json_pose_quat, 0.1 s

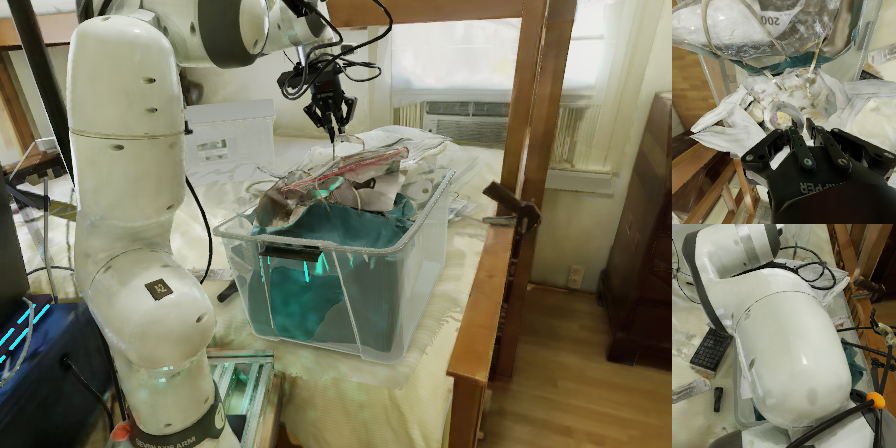R 587 -225 380, -1 -19 -98, 38 91 -18, 19. Camera -411 -270 657, 89 6 -46, 3 -100 -6
{"arm": {"position": [0.587, -0.225, 0.380], "rotation": [0.014, 0.192, 0.977, -0.095], "gripper": 0.019}}

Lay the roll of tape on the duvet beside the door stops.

{"arm": {"position": [0.568, -0.188, 0.387], "rotation": [0.034, 0.119, 0.989, -0.080], "gripper": 0.000}}
